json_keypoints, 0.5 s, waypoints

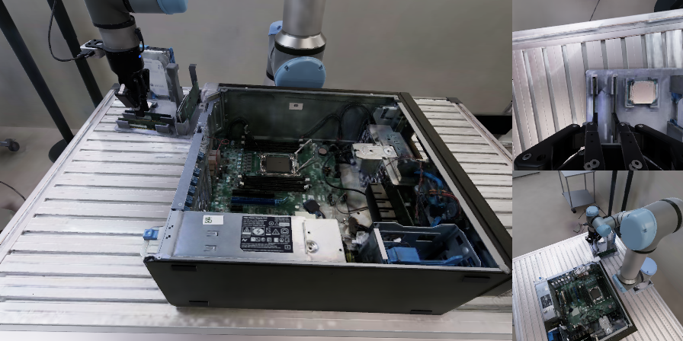R 158 -393 58, -1 0 -100, -99 14 1, 24. Camera 767 -107 468, -69 3 -72, 0 100 4
{"arm": {"points": [158.1, -393.7, 178.1, 179.4, -396.6, 57.9, 135.7, -390.2, 58.2]}}

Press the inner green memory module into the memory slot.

{"arm": {"points": [144.2, -391.4, 171.6, 165.3, -393.9, 51.5, 122.2, -387.7, 51.7]}}
